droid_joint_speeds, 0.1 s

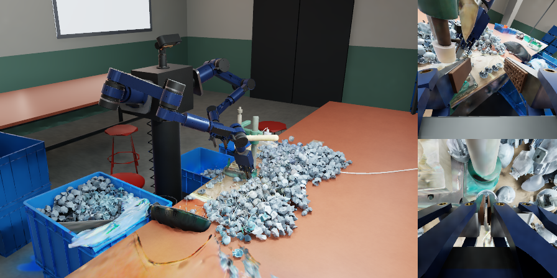R joints -11 85 -49 113 46 -46, 450 56 33, 0 45 -89, 100 0 0, 3. L joints 72 47 -126 68 51 -123, 262 83 147, 63 -68 -36, -62 -73 29, 53. Camera 1238 -1480 860, -53 78 -34, 83 56 0

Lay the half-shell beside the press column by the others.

[0.23, -0.41, -0.51, 0.00, 0.08, 0.23, 1.00, 0.00, 0.00, 0.00, 0.00, 0.00, 0.00, 0.28]
